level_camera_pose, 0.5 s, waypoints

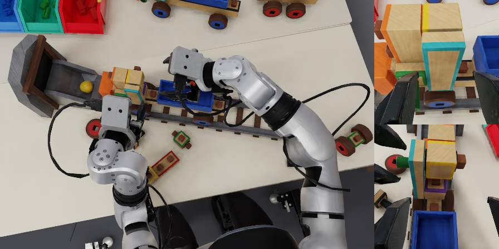R -45 635 254, -84 52 16, 14 -8 99, 64. L -119 661 206, 16 50 85, 98 1 -18, 43. Camera 822, 0 97 23, 100 0 0
R489659313416552516514492599064 L470665302516550585598501482043

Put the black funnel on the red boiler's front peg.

L469665301515550586599500483044
